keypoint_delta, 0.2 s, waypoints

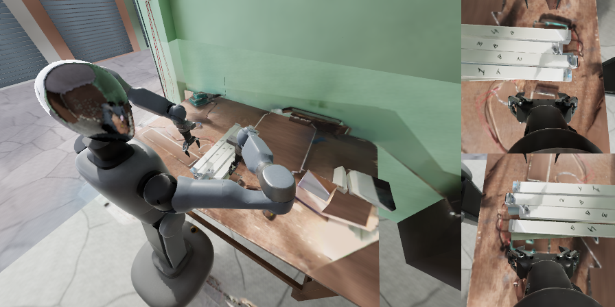R 22 784 627, -19 98 11, 50 -1 87, 103. L -246 786 776, 19 98 -9, -49 1 -87, 103. Camera 874, 0 72 70, 100 0 0

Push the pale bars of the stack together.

R495555501500499498500501498 L510560492499499497501501495
